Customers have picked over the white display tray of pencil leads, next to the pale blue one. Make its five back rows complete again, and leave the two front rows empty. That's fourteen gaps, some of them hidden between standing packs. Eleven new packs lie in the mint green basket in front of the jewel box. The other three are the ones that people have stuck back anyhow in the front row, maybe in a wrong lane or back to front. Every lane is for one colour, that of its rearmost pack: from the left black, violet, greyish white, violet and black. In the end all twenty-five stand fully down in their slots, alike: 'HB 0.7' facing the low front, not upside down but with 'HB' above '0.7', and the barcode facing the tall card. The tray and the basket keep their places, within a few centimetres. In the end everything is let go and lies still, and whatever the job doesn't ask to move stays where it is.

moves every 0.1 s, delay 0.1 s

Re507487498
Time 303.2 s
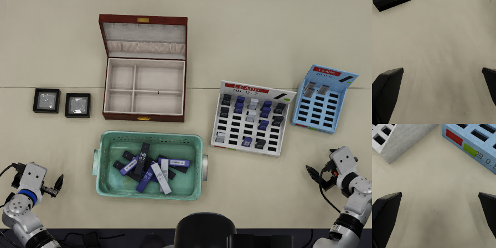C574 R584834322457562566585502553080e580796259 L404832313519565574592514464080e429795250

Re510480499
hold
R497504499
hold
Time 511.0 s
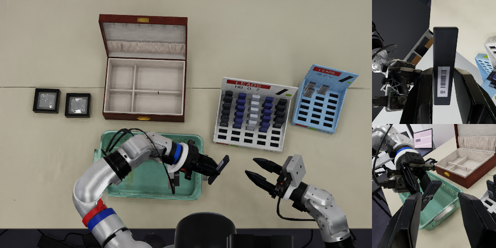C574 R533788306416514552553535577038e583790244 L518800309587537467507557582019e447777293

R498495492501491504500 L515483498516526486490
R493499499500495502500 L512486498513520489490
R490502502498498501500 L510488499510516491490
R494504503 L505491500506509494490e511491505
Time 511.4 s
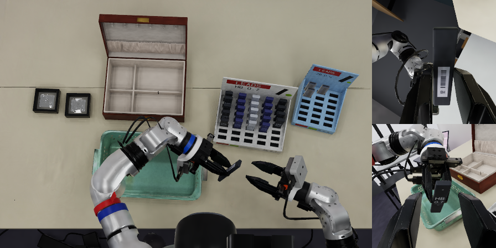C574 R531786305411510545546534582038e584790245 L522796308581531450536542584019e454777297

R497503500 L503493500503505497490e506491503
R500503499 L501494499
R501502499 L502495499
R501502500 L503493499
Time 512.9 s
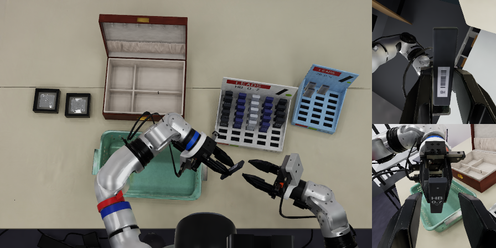C574 R529787307412511545546536581038e584790247 L523794308579531447541539583019e457775298

R483502505
R490502502
R494500499
R497500499500499501471
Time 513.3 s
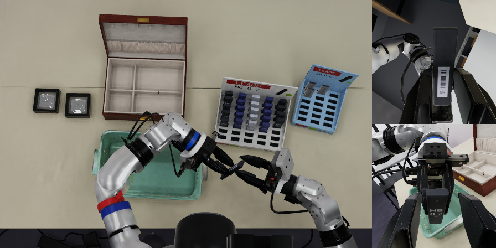C574 R525787308411511545546536581038e583791251 L523794308579531447541539583019e457775298

R498499499501499501471
R498499499501499501484
R499499500501500501491
R499499500501500500491
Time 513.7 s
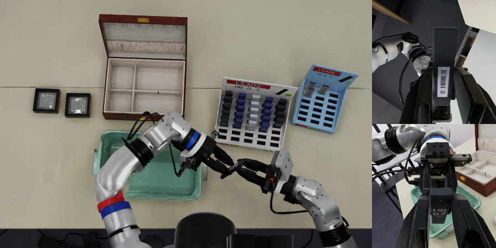C574 R525787308411510544545536582019e583791251 L523795308579531447540539583019e457775298

R499499500500500500491
hold
hold
L500500499500500500540
L500500499500500500540
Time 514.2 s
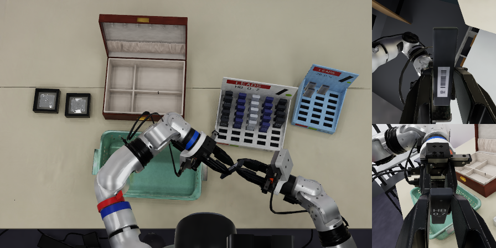C574 R525787308411510544545536582019e583791251 L523794308579530447541539583030e457775298

L500500501500499500540
L500501502500499500520
L499501502500499500507
hold
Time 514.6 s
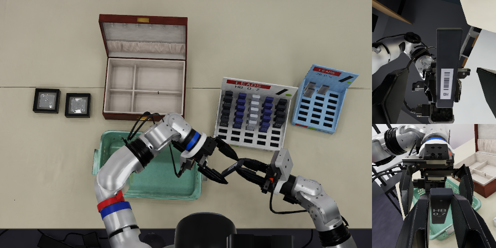C574 R525787308411510544545536582019e583791251 L523794308579530446541538583069e457775298

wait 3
R501500500
L489497507499498501500
L478493513497497502500
R507503499 L475497511489489505500
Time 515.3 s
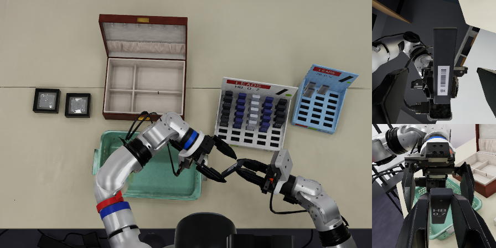C574 R524787308411510544544536582019e583791250 L520793310580530448539540583069e454775297

R512505497500502499490 L479503506482481509500
R516505503501508496490 L483506501475476511500e475490486
R516502510502512495490 L485507498473475511500e477490486
R515502516502516493490 L485509498471474512500
